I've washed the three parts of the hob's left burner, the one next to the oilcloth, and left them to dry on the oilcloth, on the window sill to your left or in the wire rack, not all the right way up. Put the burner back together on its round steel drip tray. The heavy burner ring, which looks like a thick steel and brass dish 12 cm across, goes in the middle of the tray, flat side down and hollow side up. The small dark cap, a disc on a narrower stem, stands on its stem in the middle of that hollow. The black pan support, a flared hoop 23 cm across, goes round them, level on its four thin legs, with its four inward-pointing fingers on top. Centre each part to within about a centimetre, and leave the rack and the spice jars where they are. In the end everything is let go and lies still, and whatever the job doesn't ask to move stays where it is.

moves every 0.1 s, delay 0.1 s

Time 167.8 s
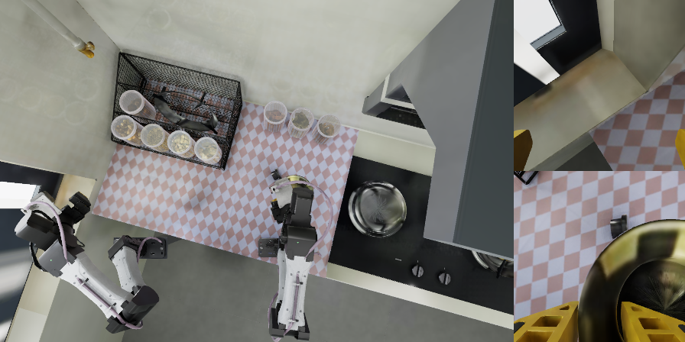C583 R517737259482588545594502535026 L338730252450571549575507565094

R531507504495514498490
R536505507496515498490
R535504507497515498490
R537500507498515497490
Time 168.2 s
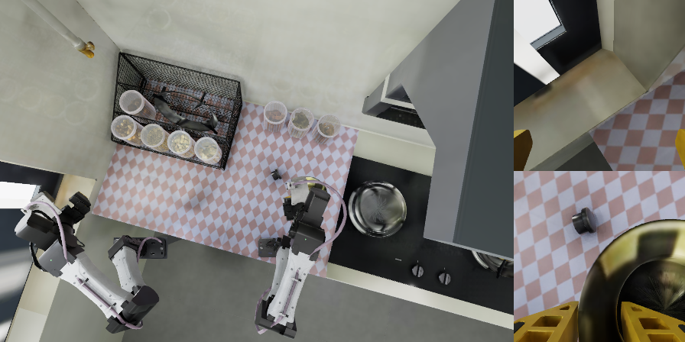C583 R529739261492589546599502514026 L338730252450571549575507565094

R540497506499516496490
R536495505500514496490
R539494504500514496490
R543494503500516496490
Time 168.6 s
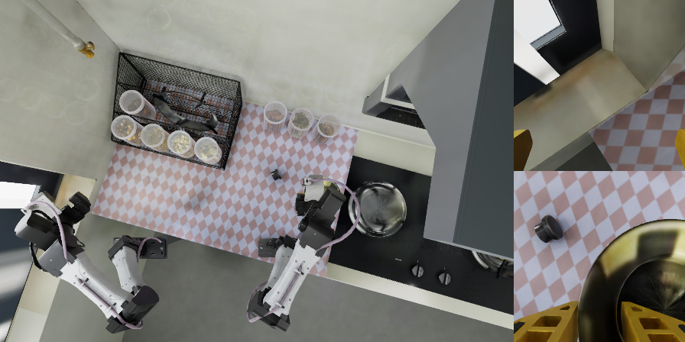C583 R539739262501588547600500498026 L338730252450571549575507565094

R543494503500516496490
R544495502500516496490
R546496500500517496490
R547497499500517497490
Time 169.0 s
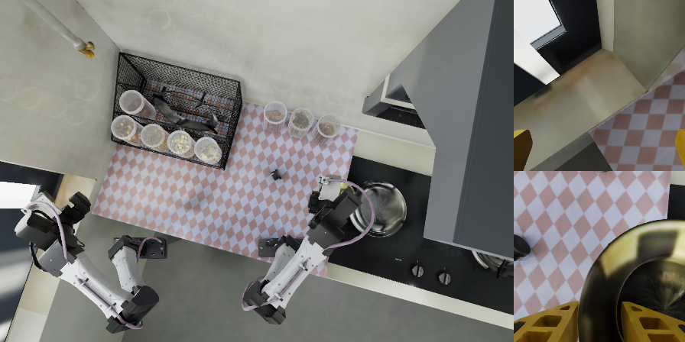C583 R550737263511587549598498483026 L338730252450571549575507565094

R547497498500517497490
R549497498501517497490
R551496498501517497490
R538497497500514499490
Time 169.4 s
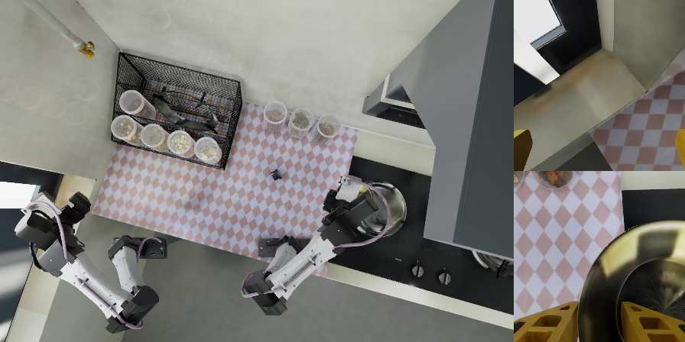C583 R565737263522584549594495467026 L338730252450571549575507565094

R537497497500513499490
R542496497502514498490
R551495497503516497490
R540496497502514499490
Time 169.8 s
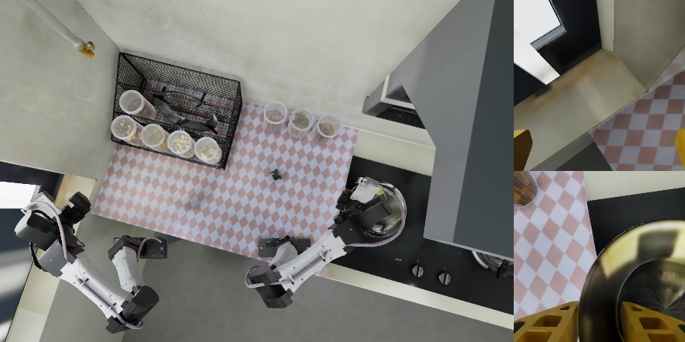C583 R577736263530582548589494455026 L338730252450571549575507565094

R539500497502514501490
R543501497503515501490
R549502496504516501490
R540502496503513501490
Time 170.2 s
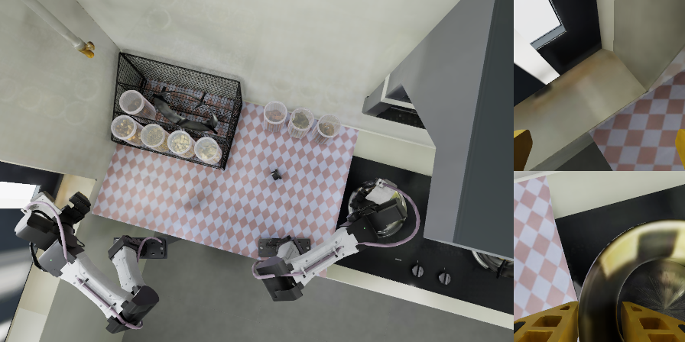C583 R589737262537580547583495444026 L338730252450571549575507565094

R531508496503511502490
R524511498502509503490
R521514498502508503490
R517517497501507504490
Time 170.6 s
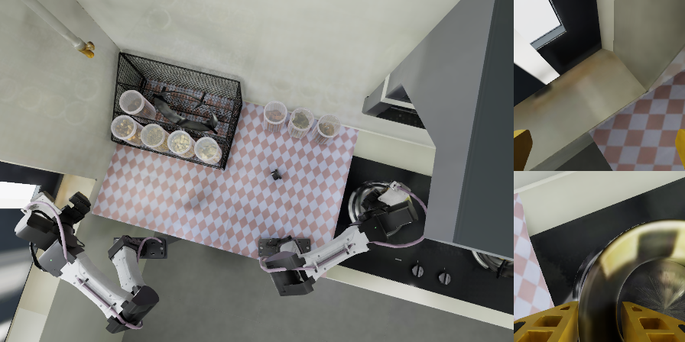C583 R599739262541579546577497436026 L338730252450571549575507565094

R514516497501507504490
R509517496500506505490
R506519496499505505490
R504520496499504505490
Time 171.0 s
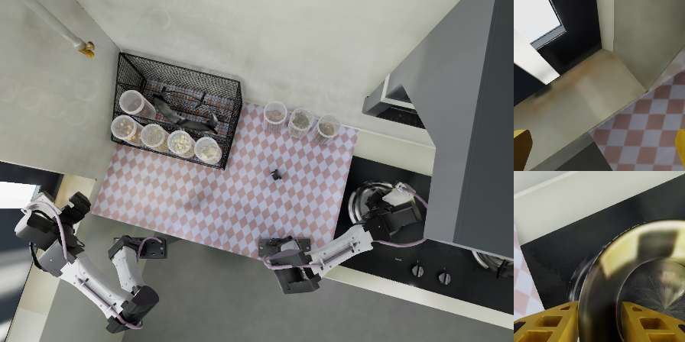C583 R602740262543578546575498434026 L338730252450571549575507565094

R502522496499503505490
R501524496499503506490
R501523496498503505490
R501519496498503505490
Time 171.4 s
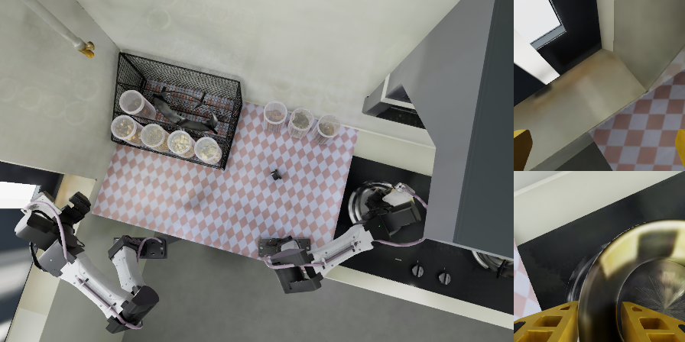C583 R602743262543578546574499433026 L338730252450571549575507565094

R501516496498503505490
R501514496499503504490
R501514496499503504490
R501514496499503504490
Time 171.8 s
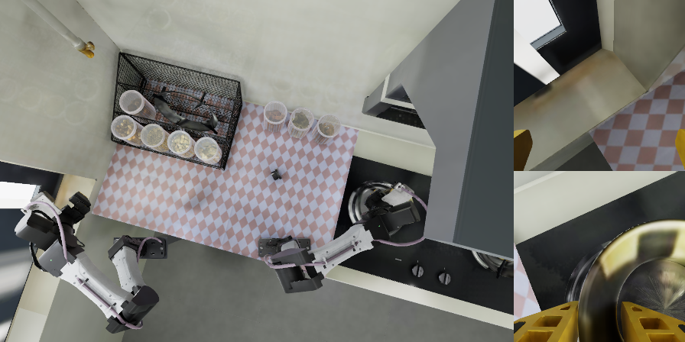C583 R602744262542578546574499433026 L338730252450571549575507565094

R501513496498503504490
R501513496498503504490
R501512496499503504490
R501512496499503504490
R501513496498503504490
R501513496498503504490
R501513496498503504490
R501513496498503504490
R501512496498503504490
R501511496498503503490
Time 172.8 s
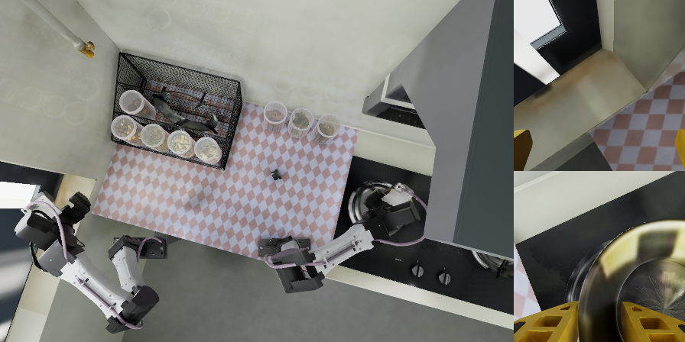C583 R602745262541579546574500433026 L338730252450571549575507565094

R501508496499502502490
R501506496
R501506496
R501505497
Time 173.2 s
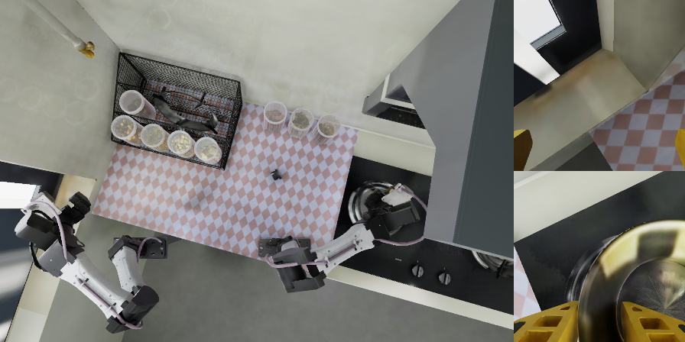C583 R602746261541579545573501432026 L338730252450571549575507565094

R501505497
R501505498
R501505498
R501505498
R501504498
R501504498
R501504498
R501504498
R501504498
R501504498
R501502498
hold
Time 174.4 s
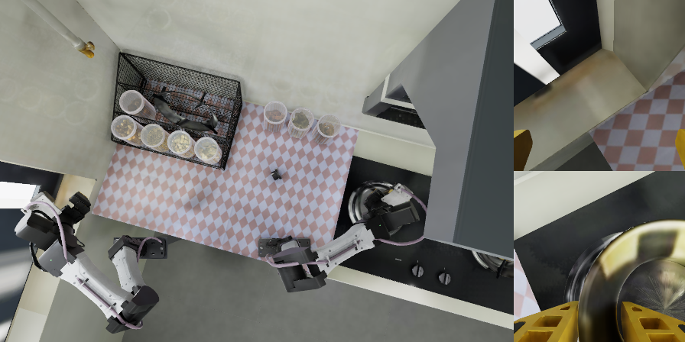C583 R602747261540580545573502432026 L338730252450571549575507565094

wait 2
R500515498496501501490
R499530497493501502490
R496543496490501504490
R495538496491501504490
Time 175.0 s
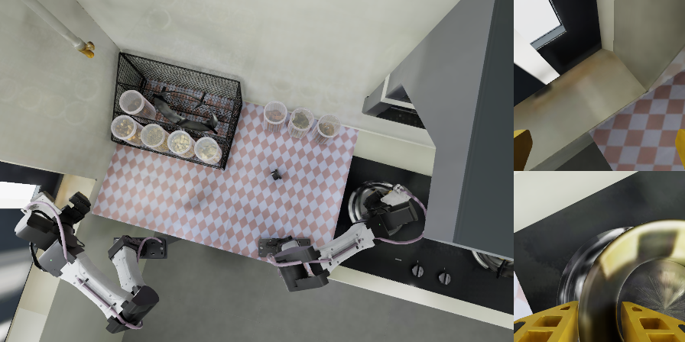C583 R603752260540582542572500430026 L338730252450571549575507565094

R495536499491499502490
R497535502492498499490
R496538503491498499490
R494534500491498501490
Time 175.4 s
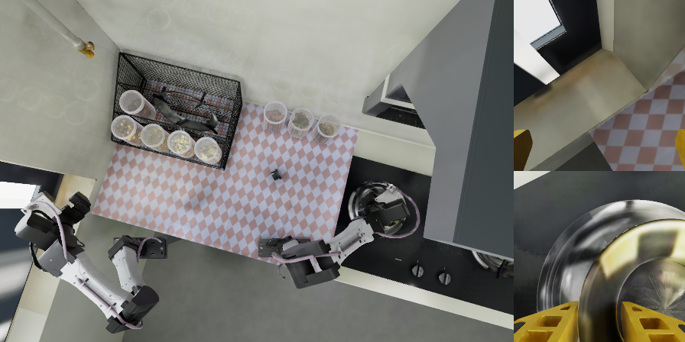C583 R603765259539585535571496430026 L338730252450571549575507565094

R494529499493498501490
R497522500496498499490
R495519500496498500490
R491521499496498503490
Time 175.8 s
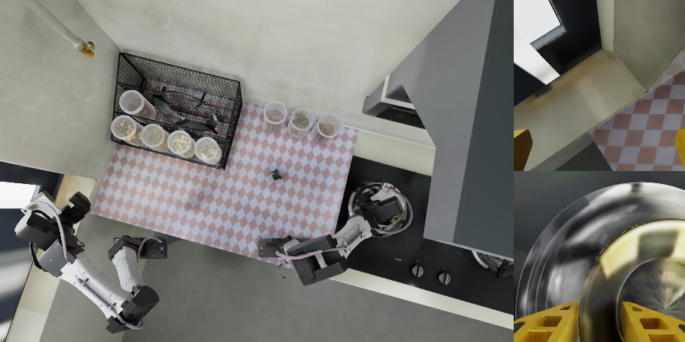C583 R603771259541585532571492430026 L338730252450571549575507565094

R489525499495498504490
R488524498495498505490
R487524497495498506490
R490515499497498505490
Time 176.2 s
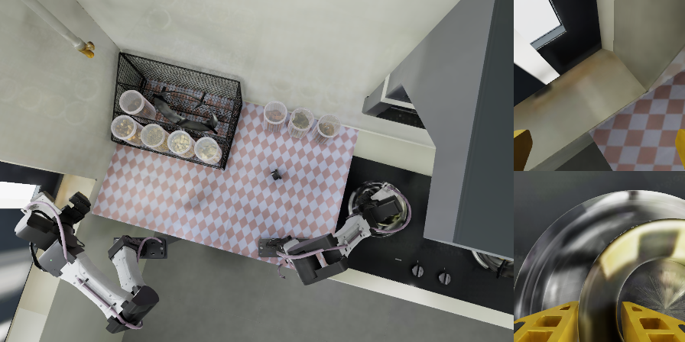C583 R605772260544584533571490430026 L338730252450571549575507565094

R493507501499498503490
R493507501499498503490
R493508500498498503490
R493508500498498503490
R493508501498498503490
R493508501498498503490
R493508501498498503490
R493508500498498503490
R493508500498498503490
R493508500498498503490
R493508500498498503490
R494507500498498503490
R494507500498498503490
R494507500499498503490
R494507500499498503490
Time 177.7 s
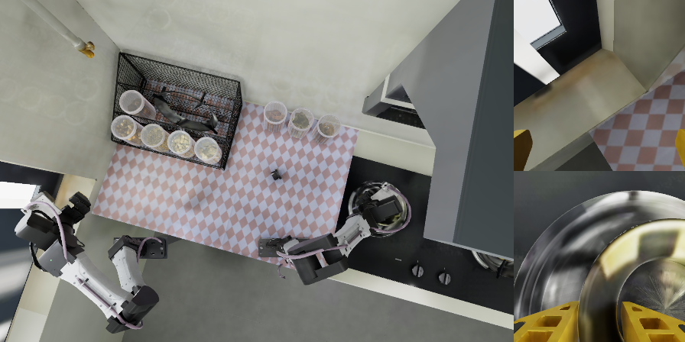C583 R605772260544584533571490430026 L338730252450571549575507565094

R494507500499499503490
R494507500499499503490
R494507500499499503490
R491504500498498504490
R489502500498497506490
R490501501498498505490
R492501502500498504490
R495503502501499502490
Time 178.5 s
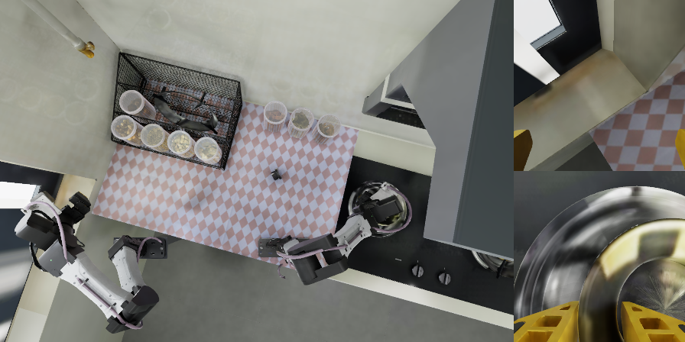C583 R604772260542585532572490431026 L338730252450571549575507565094

R498505502501500501490
R497507502
R497508502
R497507502
R496507501
R496507501
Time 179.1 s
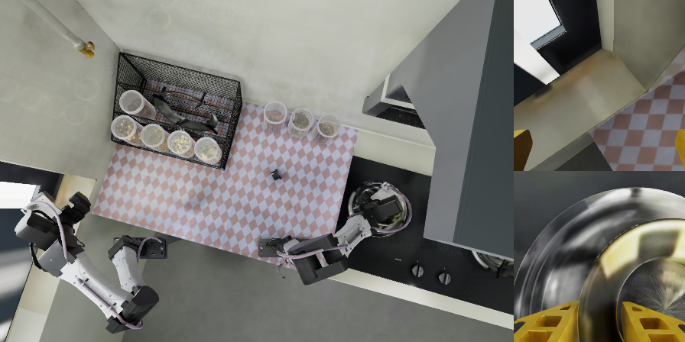C583 R604772260543585532572490431026 L338730252450571549575507565094

R496507501
R496507501
R496507501
R496507501
R495507501
R495507501
R495507500
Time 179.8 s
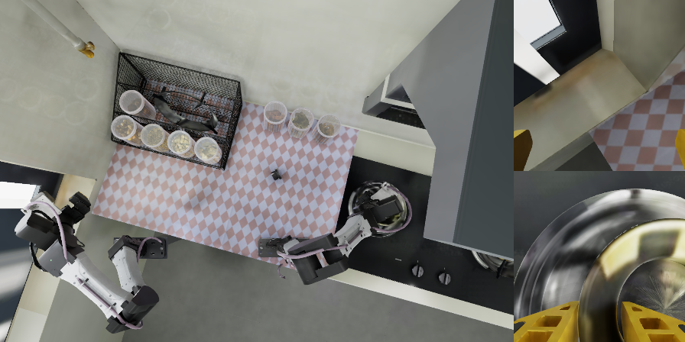C583 R604772260543584532572489431026 L338730252450571549575507565094

R495507500
R495507501
R494503500500500501490
R493499499499500500490
R490499498
R487499497
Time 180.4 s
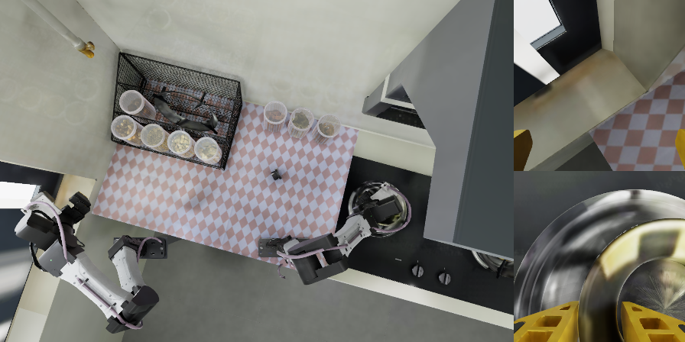C583 R604772260544584532572489431026 L338730252450571549575507565094

R486498497
R489498498
R492498498
R495499500
